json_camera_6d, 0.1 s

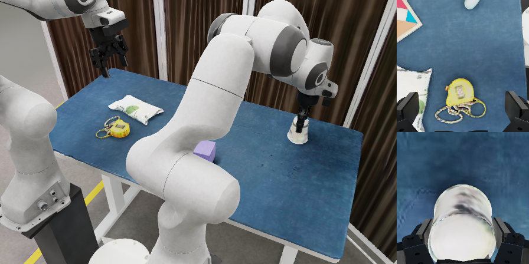R 384 -28 1287, -1 78 63, -42 57 -71, 58. L -274 -206 1145, 20 83 52, -48 55 -69, 85. Camera 856, 1 -77 -64
{"right": {"position": [0.384, -0.028, 1.287], "rotation": [0.907, 0.273, -0.322, -0.422, 0.565, -0.709], "gripper": 0.058}, "left": {"position": [-0.274, -0.206, 1.145], "rotation": [0.853, 0.110, -0.510, -0.481, 0.546, -0.686], "gripper": 0.085}}

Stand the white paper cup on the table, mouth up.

{"right": {"position": [0.383, -0.045, 1.273], "rotation": [0.907, 0.279, -0.317, -0.422, 0.566, -0.708], "gripper": 0.018}, "left": {"position": [-0.274, -0.206, 1.145], "rotation": [0.853, 0.109, -0.510, -0.480, 0.545, -0.687], "gripper": 0.085}}
